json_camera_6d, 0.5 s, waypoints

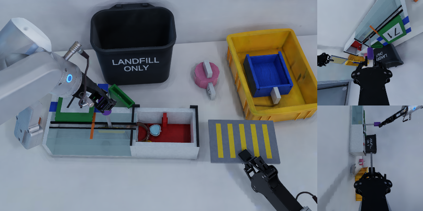R 171 104 681, -56 -71 42, 0 -51 -86, 6. L -104 -14 666, 30 18 93, -68 -64 35, 21. Camera 744, 0 -51 -86
{"right": {"position": [0.171, 0.104, 0.681], "rotation": [-0.826, 0.485, -0.287, 0.003, -0.505, -0.863], "gripper": 0.006}, "left": {"position": [-0.104, -0.014, 0.666], "rotation": [-0.666, 0.743, 0.070, -0.682, -0.643, 0.348], "gripper": 0.021}}

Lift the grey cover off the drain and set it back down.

{"right": {"position": [0.172, 0.104, 0.681], "rotation": [-0.826, 0.485, -0.287, 0.003, -0.505, -0.863], "gripper": 0.000}, "left": {"position": [-0.112, -0.007, 0.680], "rotation": [-0.662, 0.746, 0.073, -0.684, -0.641, 0.349], "gripper": 0.000}}
